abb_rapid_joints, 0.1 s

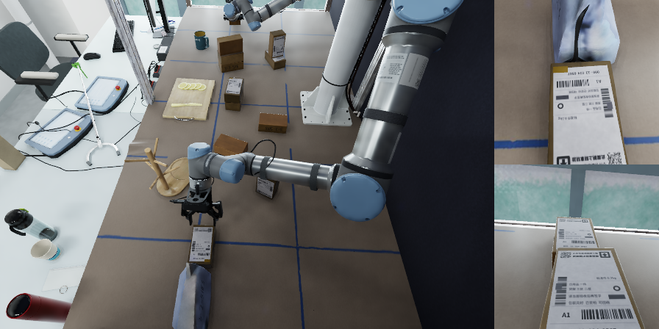R joints 60 -78 74 -96 82 118, 555 -855 71, -6 -82 -57, -100 2 7, 84. L joints -65 -102 -81 -96 -105 -117, 576 757 79, 0 48 -88, 100 -1 0, 87. Camera 408 1111 1003, 1 -57 -82, -100 -3 1
T_ROB_R: MoveAbsJ [60.3,-77.8,73.6,-95.5,81.9,118.1], vmax, fine, tool0;
T_ROB_R: g_MoveTo 84.3;
T_ROB_L: MoveAbsJ [-64.6,-101.7,-80.9,-95.7,-104.7,-116.6], vmax, fine, tool0;
T_ROB_L: g_MoveTo 87.3;

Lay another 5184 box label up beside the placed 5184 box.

T_ROB_R: MoveAbsJ [58.7,-77.5,70.1,-92.3,77.3,123.1], vmax, fine, tool0;
T_ROB_R: g_MoveTo 44.0;
T_ROB_L: g_MoveTo 87.8;
